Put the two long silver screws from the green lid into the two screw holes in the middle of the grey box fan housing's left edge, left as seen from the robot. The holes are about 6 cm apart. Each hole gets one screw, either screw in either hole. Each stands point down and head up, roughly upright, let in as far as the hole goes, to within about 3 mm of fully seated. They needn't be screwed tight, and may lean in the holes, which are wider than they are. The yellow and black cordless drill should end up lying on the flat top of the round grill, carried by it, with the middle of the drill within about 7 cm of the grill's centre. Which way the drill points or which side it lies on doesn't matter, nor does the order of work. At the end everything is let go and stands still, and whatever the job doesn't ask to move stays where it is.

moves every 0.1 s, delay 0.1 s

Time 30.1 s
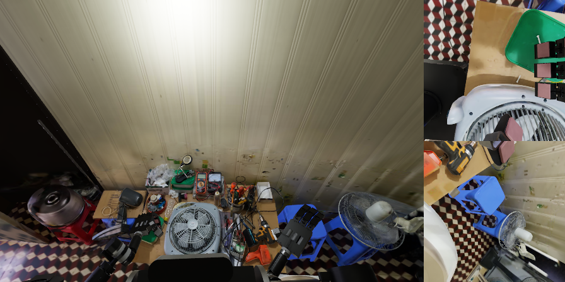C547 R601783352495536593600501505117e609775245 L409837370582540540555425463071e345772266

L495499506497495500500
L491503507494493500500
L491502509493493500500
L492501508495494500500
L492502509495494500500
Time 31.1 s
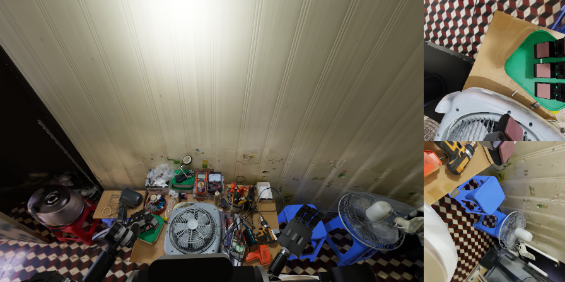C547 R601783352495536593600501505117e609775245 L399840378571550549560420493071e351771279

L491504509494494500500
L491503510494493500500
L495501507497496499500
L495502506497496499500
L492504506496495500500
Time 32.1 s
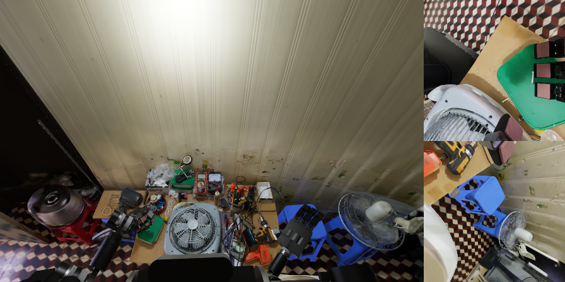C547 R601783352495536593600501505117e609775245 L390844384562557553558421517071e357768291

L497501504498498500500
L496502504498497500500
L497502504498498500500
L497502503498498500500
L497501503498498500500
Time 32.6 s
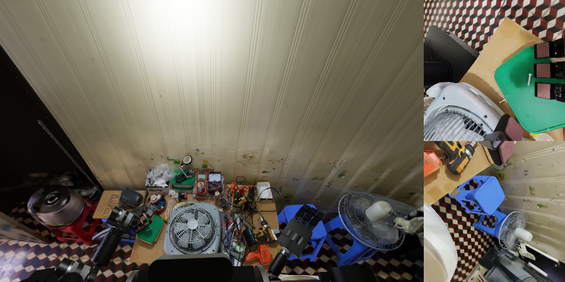C547 R601783352495536593600501505117e609775245 L389845386560559553557421522071e358767294

L497501502
L497501503499498500500
L498501502
L499500502499499500500
L498501502
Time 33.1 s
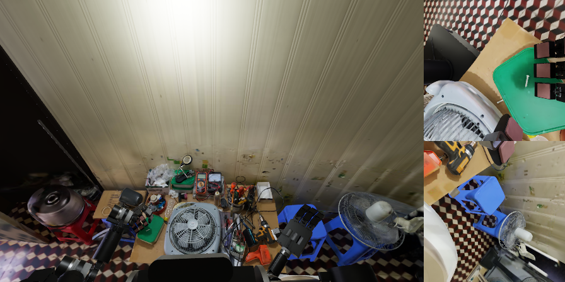C547 R601783352495536593600501505117e609775245 L387846387559561554557422526071e359766297

L498500502499499500500
L498500501
L499501502499499500500
L499501502
L499500502499498500500
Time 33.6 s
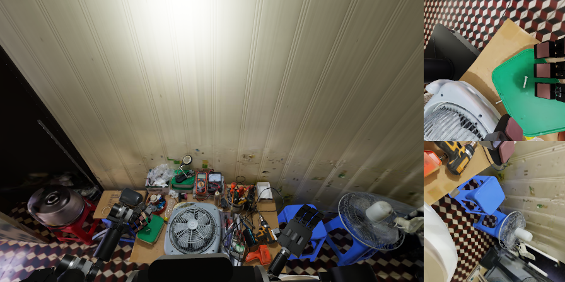C547 R601783352495536593600501505117e609775245 L386846388558561553556422528071e359766298

L498501501
L498501502
L498500502499499500500
L498500501
hold
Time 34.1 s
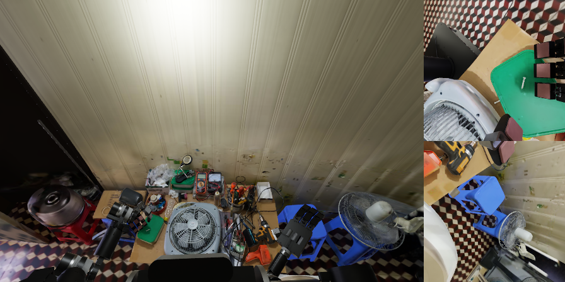C547 R601783352495536593600501505117e609775245 L385846388557562554556423531071e360765300

hold
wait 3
L504501499
L507501497499499500500
L508501496
L507501497
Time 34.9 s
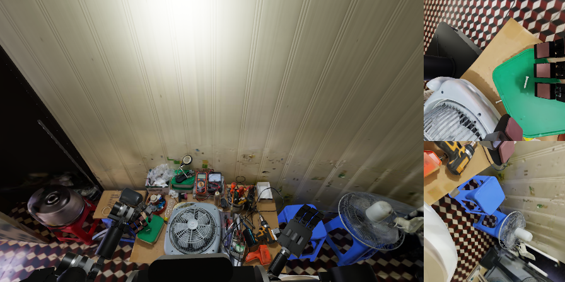C547 R601783352495536593600501505117e609775245 L387847388556563554555423532071e361765300

L507501498
L506501498
L505500497
L504500498
L504501498
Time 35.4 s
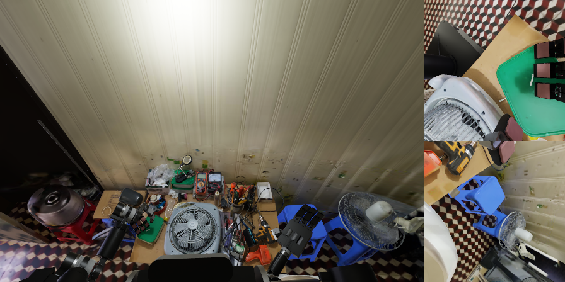C547 R601783352495536593600501505117e609775245 L390847386556563554555423532071e363765300

L504502498
L503502498
L503501499
L503501499
L503501499
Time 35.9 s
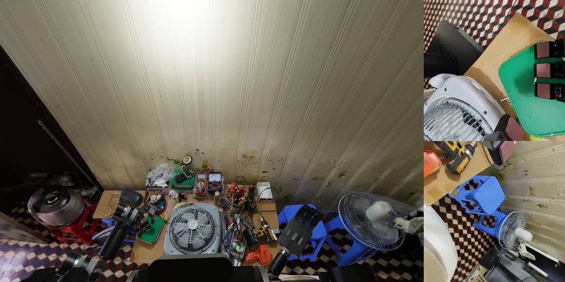C547 R601783352495536593600501505117e609775245 L392848386556563554555423532071e364766299

L502501499
L502501499
L502501499
L502501499
L502501498
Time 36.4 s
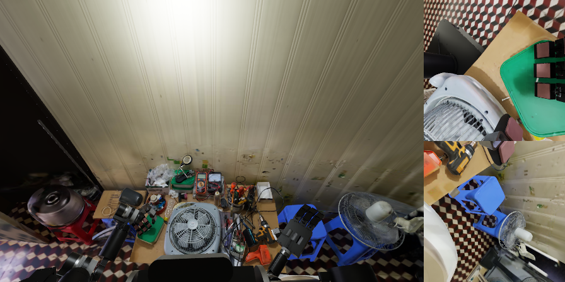C547 R601783352495536593600501505117e609775245 L393848385556563554555423532071e365766299

L502501498
L502501499
L502501499
L502501499
L502501499
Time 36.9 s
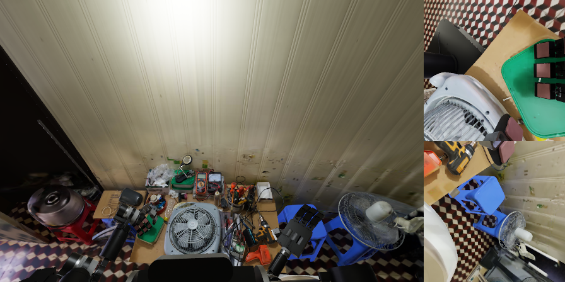C547 R601783352495536593600501505117e609775245 L394848385556563554555423532071e365766299

hold
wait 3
L500501500
hold
L500502500
L500503500
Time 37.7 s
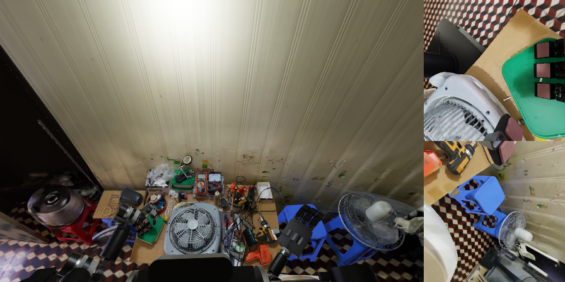C547 R601783352495536593600501505117e609775245 L394849385556563554555423532071e366766299

hold
L500501500
L500502500
hold
L500500500
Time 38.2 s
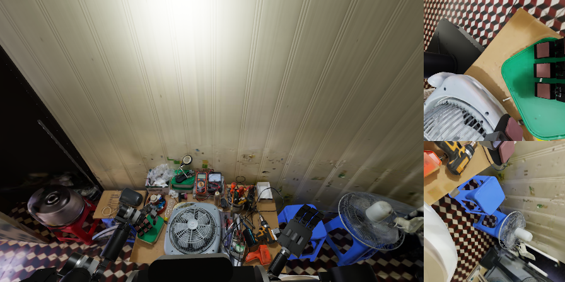C547 R601783352495536593600501505117e609775245 L394850385556563554555423532071e365766298

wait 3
L500501500
hold
L500501496500508500500
L501501492500516500500
L500501491500517500500
L499500491500517500500
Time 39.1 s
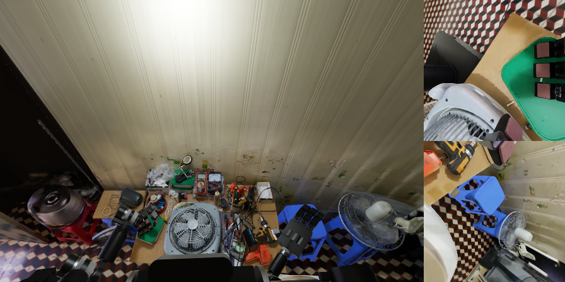C547 R601783352495536593600501505117e609775245 L395850382566563542561423520071e362767296

L498500492500517500500
L497501492500517500500
L497501492500516500500
L497500492500516500500
L496500492500517500500
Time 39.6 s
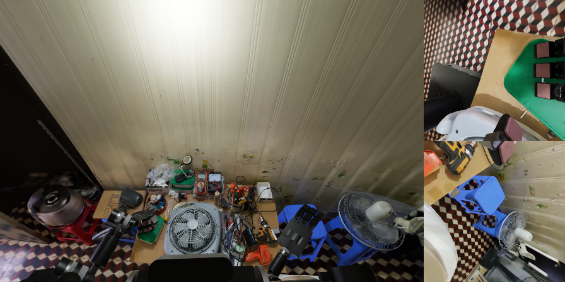C547 R601783352495536593600501505117e609775245 L394850378575563518564423499071e353767294

L495501492500517499500
L495501493500517499500
L495500494500516500500e474488509
L494500494500516500500e472485513
L491500495500518501500
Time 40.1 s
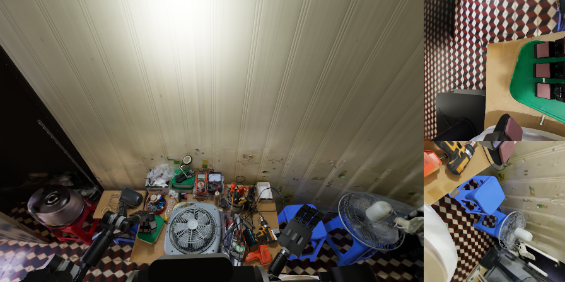C547 R601783352495536593600501505117e609775245 L393850373577563491560423478071e342762296

L492500495500517500500
L491499496500517500500
L492495498500510501500
L496490501
L501490503500492500500
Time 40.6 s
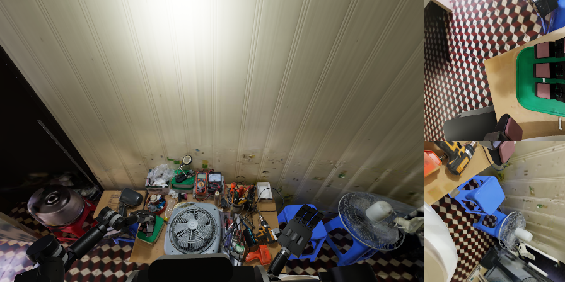C547 R601783352495536593600501505117e609775245 L390848371573563475554423466071e331752304

L503491506501484500500
L503494506501483500500e512516486
L502497506500484500500e516519486
L503499505500483499500
L503499506500483500500
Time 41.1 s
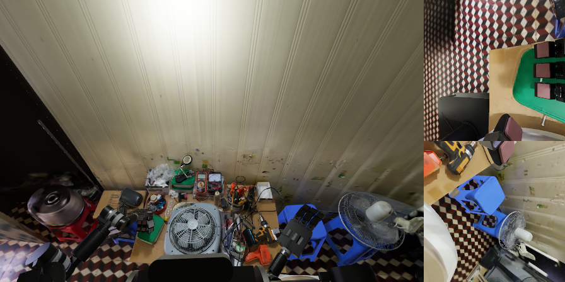C547 R601783352495536593600501505117e609775245 L391845374578563500562423485071e335757300

L502499507500483501500
L502499507500483500500e517510496
L501499507500483500500e516509496
L501500507500483500500
L500500508500484500500
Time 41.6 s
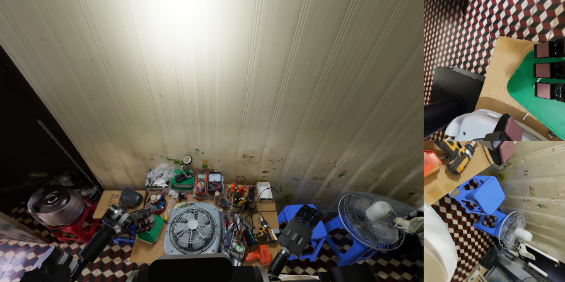C547 R601783352495536593600501505117e609775245 L391845378573563526564423506071e342760300

L499500507500483500500
L498500508500483500500
L498501508500483500500
L498501508500484500500
L498500507500486500500
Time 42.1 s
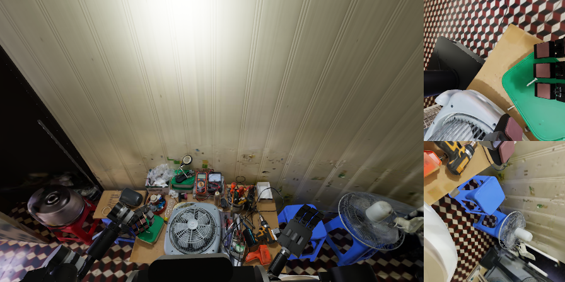C547 R601783352495536593600501505117e609775245 L390845382561563548558423527071e349761302

L499500505500490500500
L498501505500491500500
L497501505500490500500
L498501505500491500500
L499500504500493500500
